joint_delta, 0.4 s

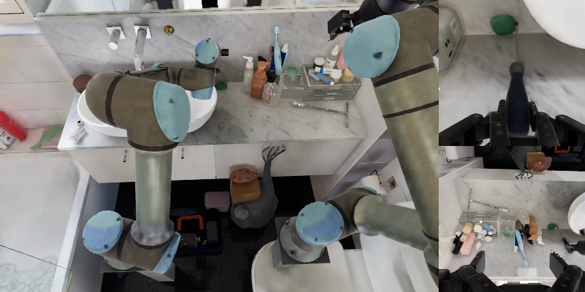R joints -71 -58 -93 -90 80 17, 374 -362 529, 51 2 -86, -2 100 1, 88. L joints -107 -121 -95 -4 99 -9, 740 -20 194, 77 -6 -64, 7 100 -2, 33. Camera -199 -24 959, 52 -1 -85, -4 -100 -1

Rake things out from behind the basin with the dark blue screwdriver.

L522514481513464502467
